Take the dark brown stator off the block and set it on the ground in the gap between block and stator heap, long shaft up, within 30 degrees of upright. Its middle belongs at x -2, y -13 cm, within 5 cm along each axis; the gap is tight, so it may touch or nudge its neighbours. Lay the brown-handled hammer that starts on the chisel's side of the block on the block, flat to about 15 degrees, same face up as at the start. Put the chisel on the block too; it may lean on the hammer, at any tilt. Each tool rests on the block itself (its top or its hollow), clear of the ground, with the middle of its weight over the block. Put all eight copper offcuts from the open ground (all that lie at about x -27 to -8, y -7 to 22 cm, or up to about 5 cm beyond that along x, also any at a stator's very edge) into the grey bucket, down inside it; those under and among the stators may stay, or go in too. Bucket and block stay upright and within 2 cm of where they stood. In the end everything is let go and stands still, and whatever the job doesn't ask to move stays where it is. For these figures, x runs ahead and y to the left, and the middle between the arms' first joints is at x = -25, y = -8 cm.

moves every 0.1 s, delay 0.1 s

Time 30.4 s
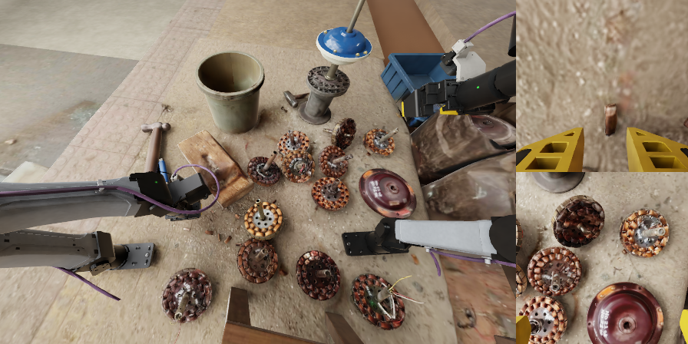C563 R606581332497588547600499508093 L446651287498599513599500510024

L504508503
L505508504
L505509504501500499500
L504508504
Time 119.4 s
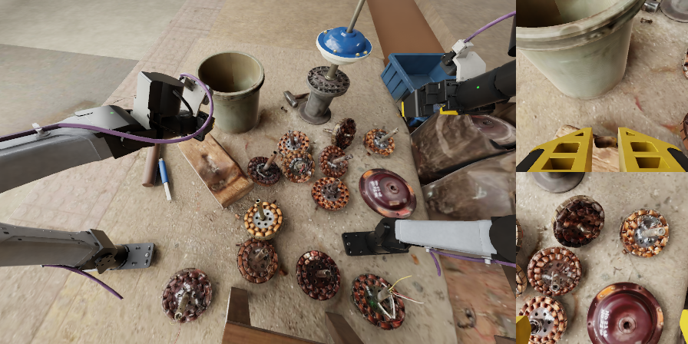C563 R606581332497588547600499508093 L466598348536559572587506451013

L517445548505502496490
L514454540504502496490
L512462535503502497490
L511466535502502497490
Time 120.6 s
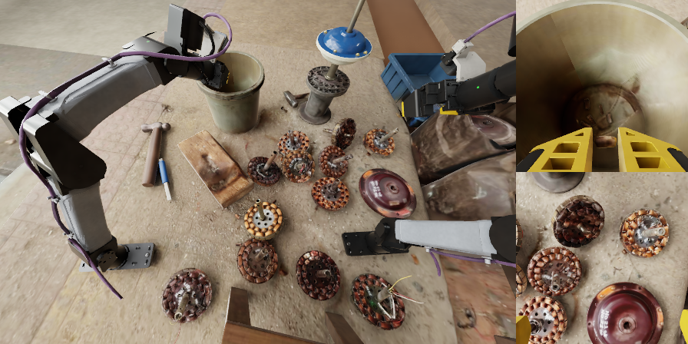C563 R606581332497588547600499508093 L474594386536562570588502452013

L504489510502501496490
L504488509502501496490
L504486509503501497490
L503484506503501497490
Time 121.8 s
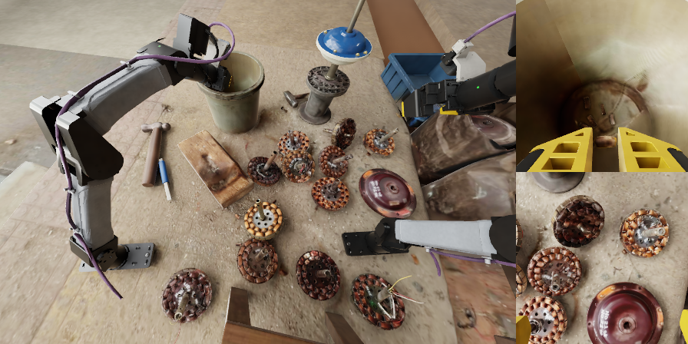C563 R606581332497588547600499508093 L474601391536565567588501452014

L502479503504500496518
L502479503504500496500
L502481502504500497500
L502487501502500497500
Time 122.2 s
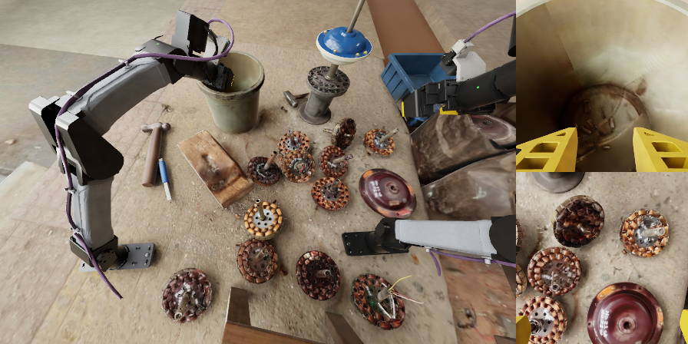C563 R606581332497588547600499508093 L474599391537564568588500452033

L501492500
L501494500
L500496500
L500498500
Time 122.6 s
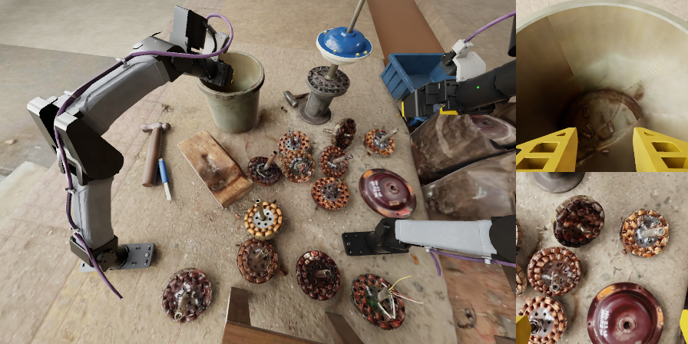C563 R606581332497588547600499508093 L475596392538562569587500451033

L500498500
hold
hold
hold
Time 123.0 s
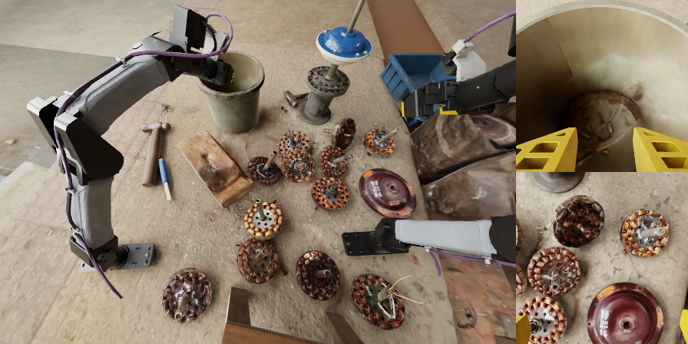C563 R606581332497588547600499508093 L475596392539561569588499452033

L499488487500505504500
L498477474499509508500
L498464458499515512500
L498451446500520514500
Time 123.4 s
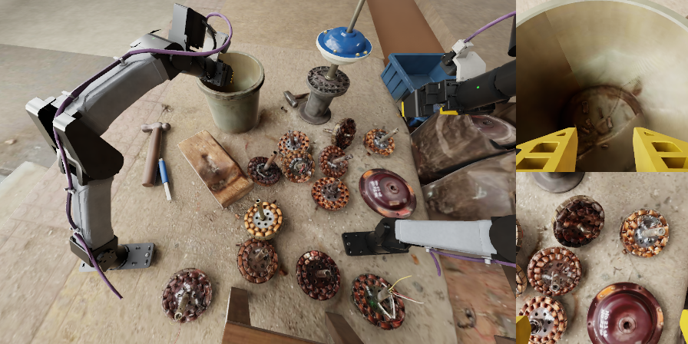C563 R606581332497588547600499508093 L474596390538564567587500450033

L498456439498524514500
L501465434497527514500
L504483432494529513495
L505498432492530513495
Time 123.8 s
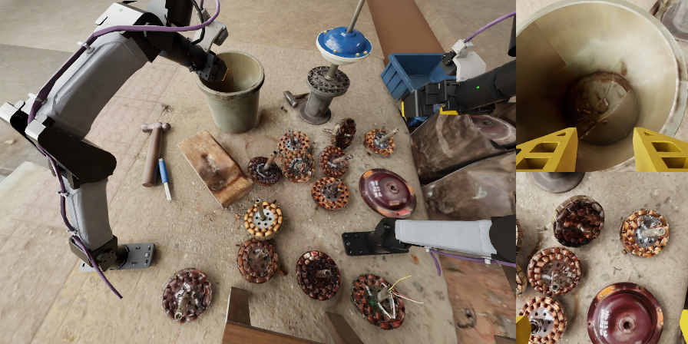C563 R606581332497588547600499508093 L472585378542570557576508435033

L505506434491532511500
L504510434491532510500
L505511434491533508500
L506510434491534506500
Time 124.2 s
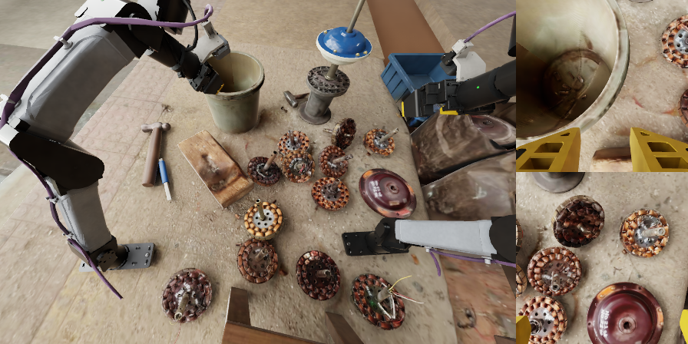C563 R606581332497588547600499508093 L472587363548579539556507418029

L506509433492534503500
L505510433492534501500
L505511432493533499495
L506509434495533497495
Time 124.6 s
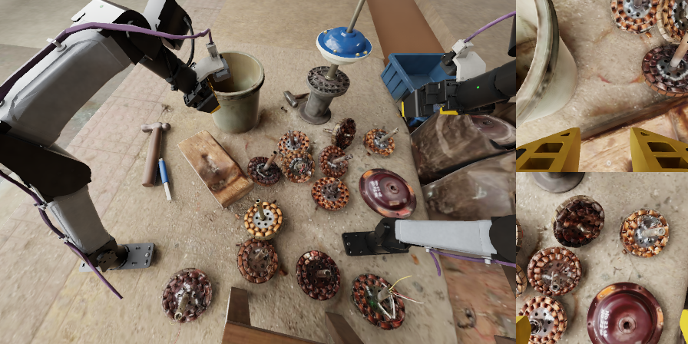C563 R606581332497588547600499508093 L473592349553583518532500405028

L506510435496531496500
L506510436496529495500
L506511438497527494500
L507512441498525492500
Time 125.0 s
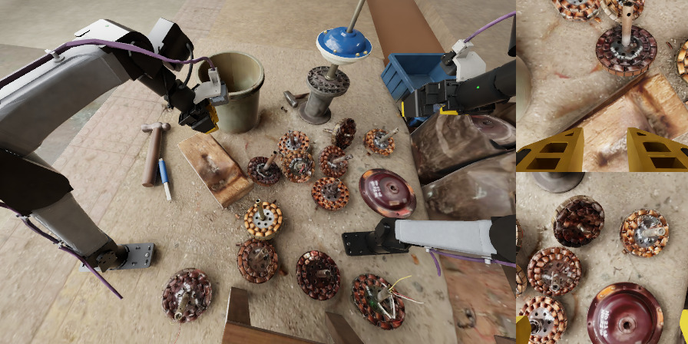C563 R606581332497588547600499508093 L473598333556583498508492401025

L508512444500523491500
L509512447501521491500
L509513449502519490500
L509513450502517490500
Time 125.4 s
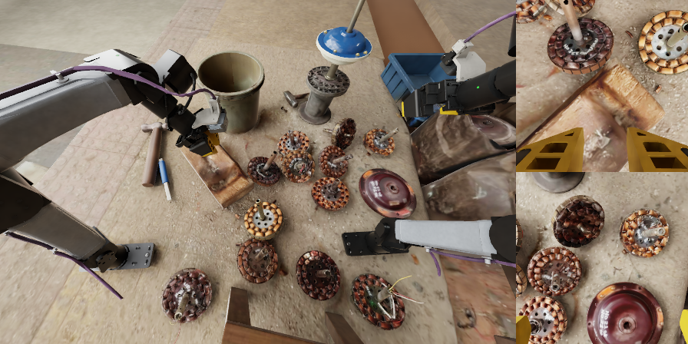C563 R606581332497588547600499508093 L474605319557581485491488401025

L508516451503515491500
L508516453503514491500
L508517454503513492500
L508519456504511492500
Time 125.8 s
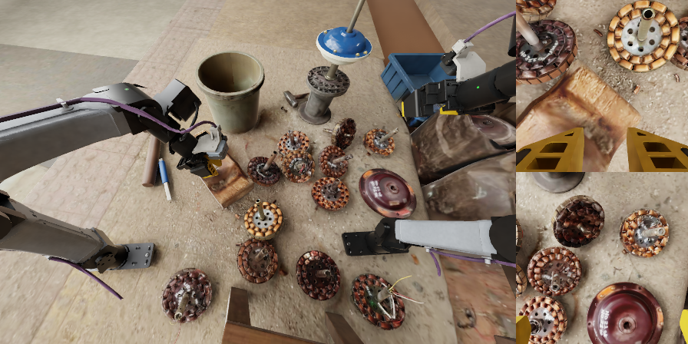C563 R606581332497588547600499508093 L475613306558578478480488403025

L507521456504509493500
L507521457503507493500
L507521460503505494500
L507523462503504495500
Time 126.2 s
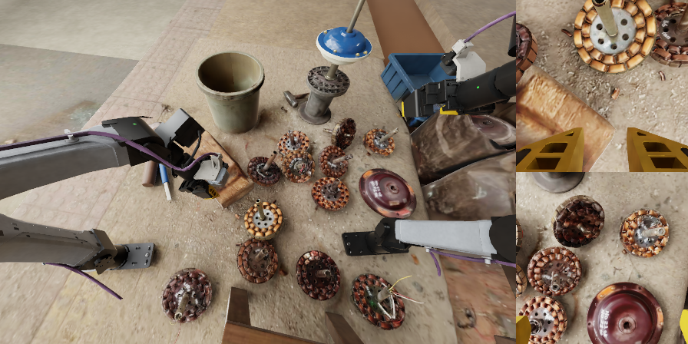C563 R606581332497588547600499508093 L476622293559577475471491405025

L506524462503503496500
L506525463504502496500
L505526465505501497500
L505526467505501497500
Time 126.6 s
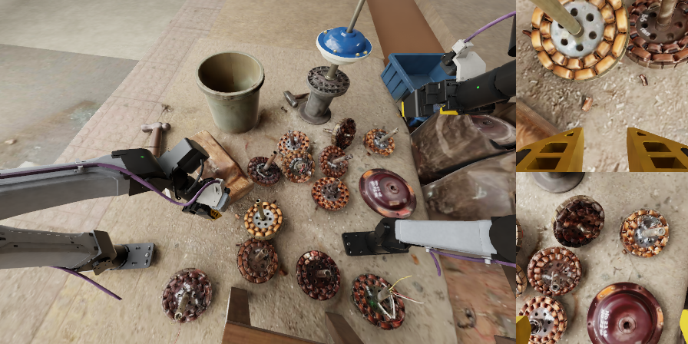C563 R606581332497588547600499508093 L477631281559576472467491406025

L506526469505500497500
L506524472505500496500
L506521476505500496500
L506516481505499496500
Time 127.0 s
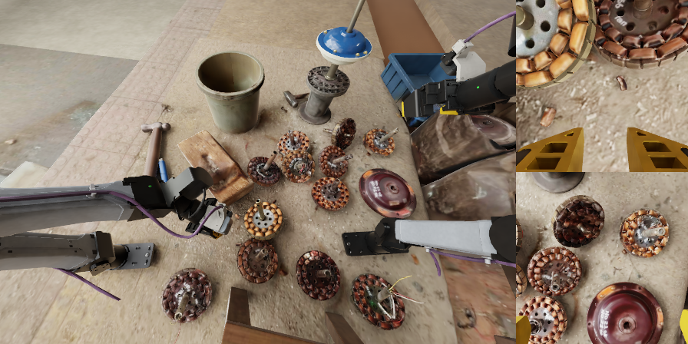C563 R606581332497588547600499508093 L478640270559576472465493407025

L505510488504499496500
L504511491503499498500
L504513492
L502516490
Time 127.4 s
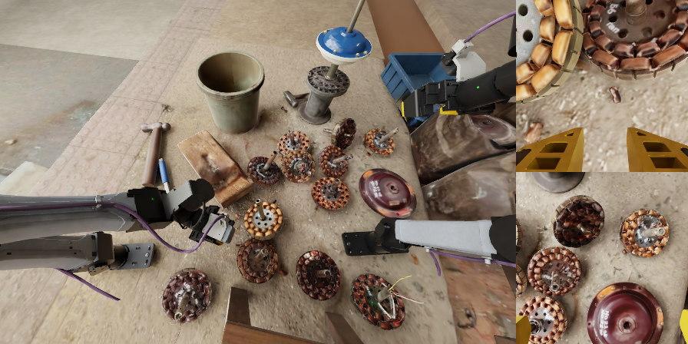C563 R606581332497588547600499508093 L481642267562574475465497406025

L500519489
L498518490
L498517491
L498516491
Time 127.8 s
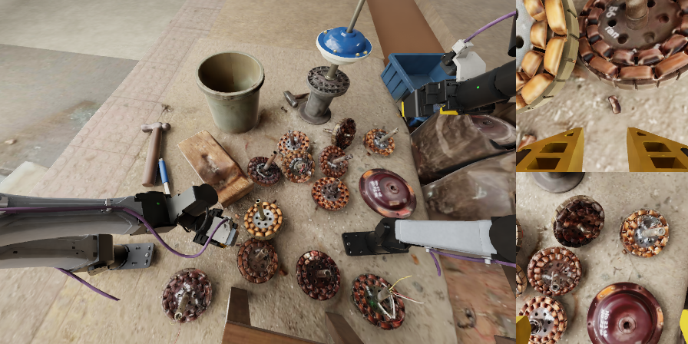C563 R606581332497588547600499508093 L483644266562574475466498406025

L496515492
L496513493
L495513493
L494512493
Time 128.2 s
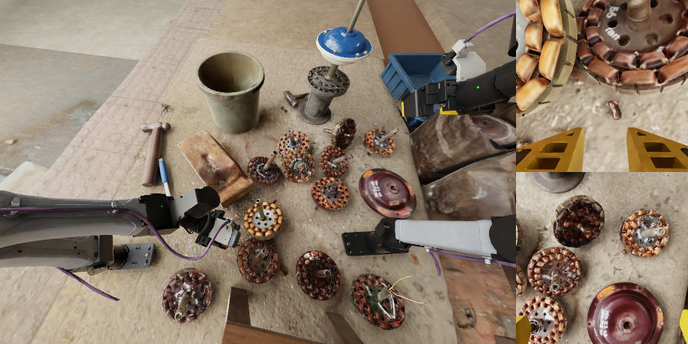C563 R606581332497588547600499508093 L484646265563574476466498406025

L493512493
L493511493
L493511493
L492511493
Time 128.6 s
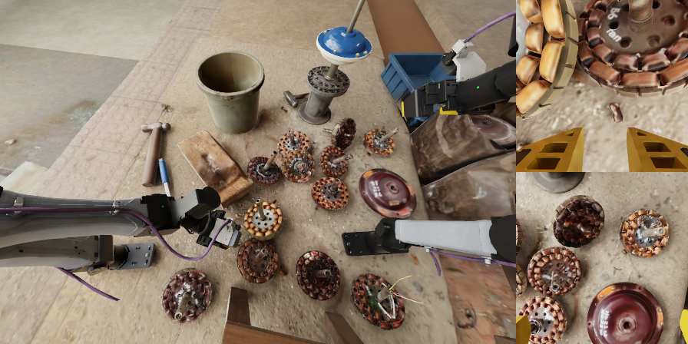C563 R606581332497588547600499508093 L484646265563574476466498406025

L493510494
L496506497
L499502499
hold
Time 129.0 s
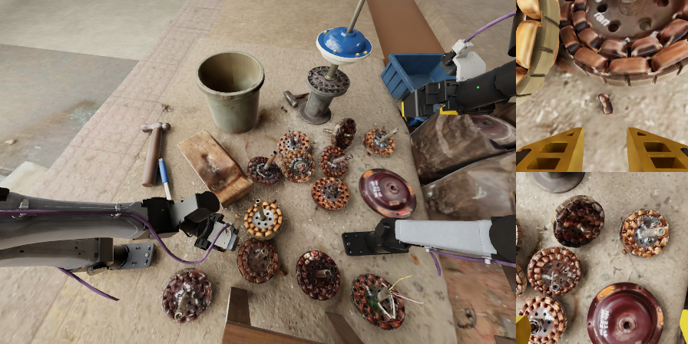C563 R606581332497588547600499508093 L482649263561575476465498406025

hold
hold
hold
L505504497
L509507495
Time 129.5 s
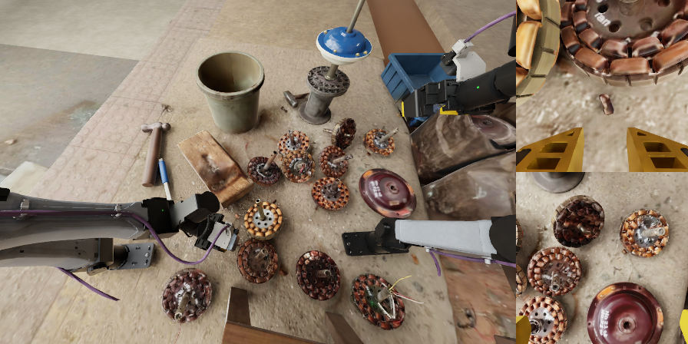C563 R606581332497588547600499508093 L482649263561575476465498406025

L512509494500500499500
L511504497
L511500501501499497500
L509499502
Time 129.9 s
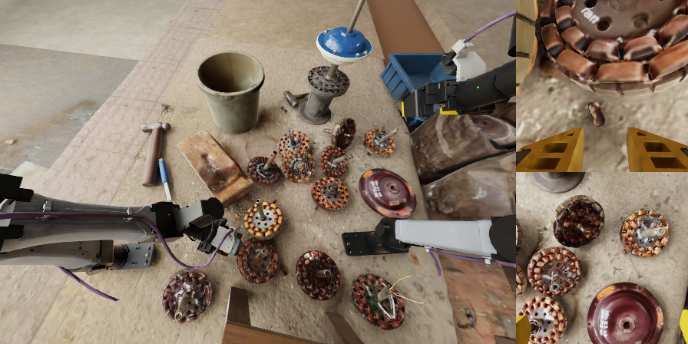C563 R606581332497588547600499508093 L484652261560576475464497407025

L508500502
L506499501
L505498502
L505497502
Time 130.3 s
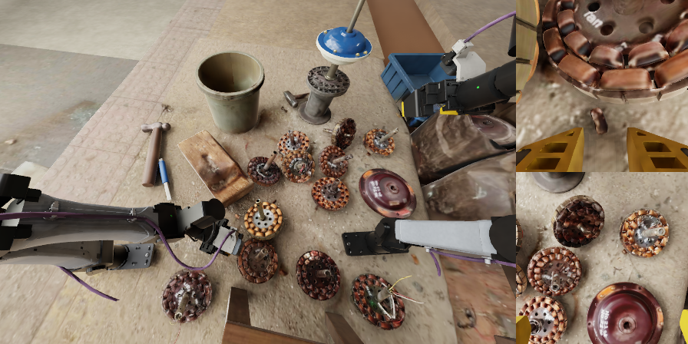C563 R606581332497588547600499508093 L485653261561576475465498406025

L504498502
L504499501
L505502500500500500500
L505503499
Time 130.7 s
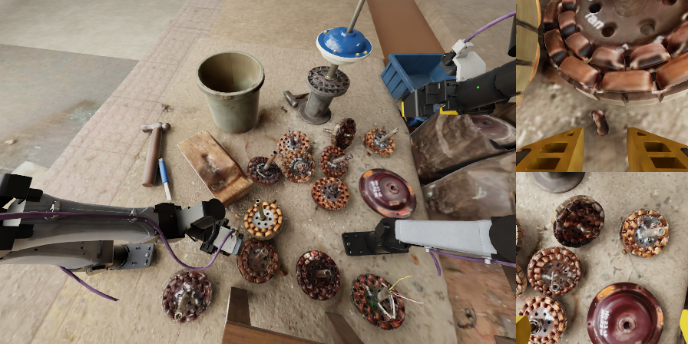C563 R606581332497588547600499508093 L485653261561575476465498406025

L506504500
L506504500
L505504501
L502504500
